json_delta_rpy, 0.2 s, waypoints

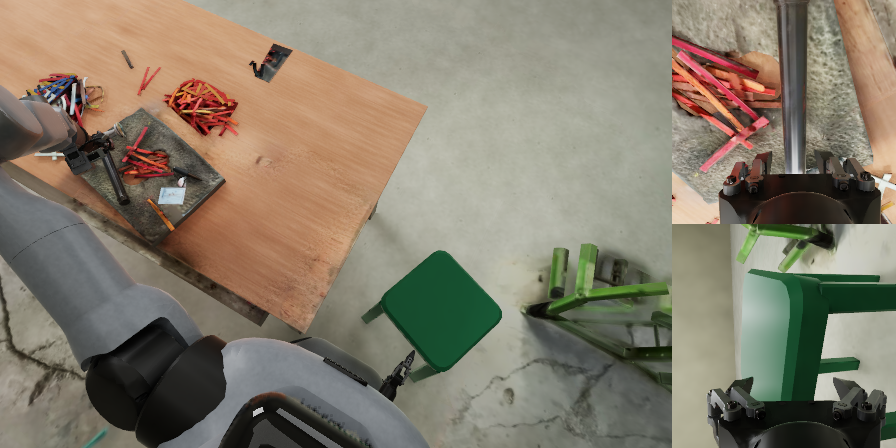R 252 -165 446, 90 -13 -41, -40 6 -91, 89. L 290 838 790, 22 36 -91, -85 53 0, 49. Camera 103 7 1697, 32 18 -93, 48 -88 0

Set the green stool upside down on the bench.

{"right": {"position": {"x": 0.1, "y": 0.0, "z": 0.0}}, "left": {"position": {"x": -4.3, "y": -3.0, "z": -4.1}, "rotation": {"roll": -0.6, "pitch": 0.4, "yaw": 0.1}}}
